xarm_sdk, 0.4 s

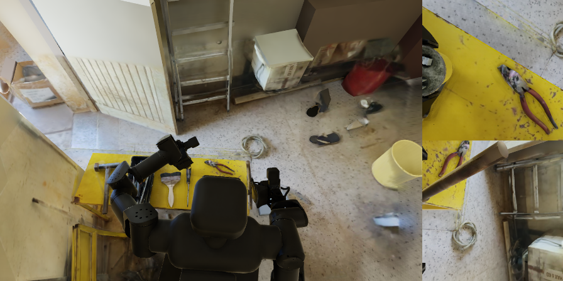R 352 -227 242, 79 13 -60, 16 -99 0, 105. L 478 181 106, 11 -26 -96, -88 -48 3, 52. Camera -122 15 1332, 53 2 -85, 6 -100 1
right.set_servo_cartesian([352.5, -226.8, 242.3, 179.7, -53.5, 9.6])
right.set_gripper_position(850)
left.set_servo_cartesian([477.7, 181.0, 105.8, 178.3, -16.6, -60.7])
left.set_gripper_position(423)

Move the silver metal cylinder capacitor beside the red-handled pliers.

left.set_servo_cartesian([411.0, 123.4, 98.8, 178.2, -16.8, -75.4])
left.set_gripper_position(287)
